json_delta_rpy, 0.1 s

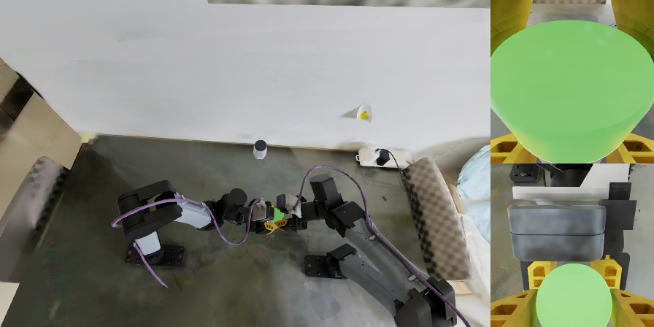R 130 -101 148, 1 82 -57, 100 0 1, 44. L 130 -92 87, -1 -93 -36, -100 1 2, 42. Camera -112 -8 930, 48 3 -88, 7 -100 0

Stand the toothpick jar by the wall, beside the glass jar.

{"right": {"position": {"x": -0.1, "y": 0.1, "z": -2.7}, "grip": 0.36}, "left": {"grip": 0.40}}
